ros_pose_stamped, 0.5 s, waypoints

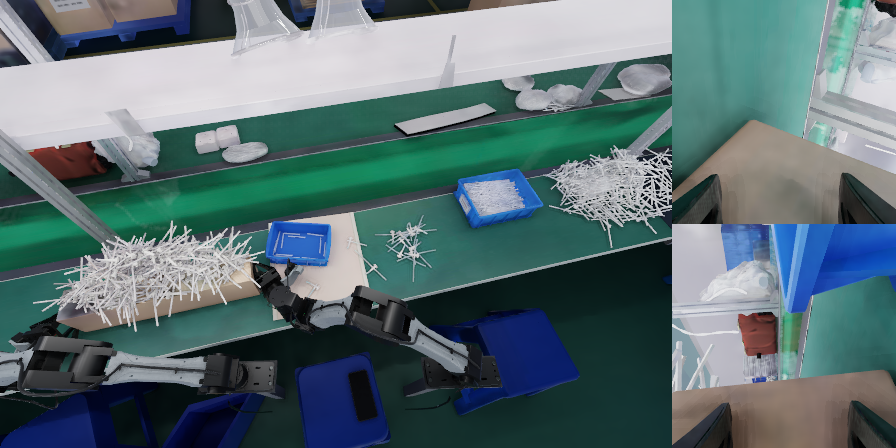R 293 272 62, 77 63 -12, -11 -5 -99, 55. L 152 802 55, 90 0 -44, 43 19 88, 55. Camera -102 36 963, 53 -1 -85, -2 -100 0
right_pose: {position: {x: 0.2926, y: 0.2723, z: 0.0624}, orientation: {x: -0.670, y: 0.331, z: -0.274, w: 0.605}}
right_gripper: {position: 0.0547}
left_pose: {position: {x: 0.1517, y: 0.8018, z: 0.0555}, orientation: {x: 0.542, y: 0.654, z: 0.338, w: 0.406}}
left_gripper: {position: 0.0550}

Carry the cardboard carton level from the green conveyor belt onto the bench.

right_pose: {position: {x: 0.2872, y: 0.2703, z: 0.0542}, orientation: {x: -0.678, y: 0.326, z: -0.277, w: 0.598}}
right_gripper: {position: 0.0543}
left_pose: {position: {x: 0.1553, y: 0.8026, z: 0.0565}, orientation: {x: 0.552, y: 0.635, z: 0.357, w: 0.407}}
left_gripper: {position: 0.0548}
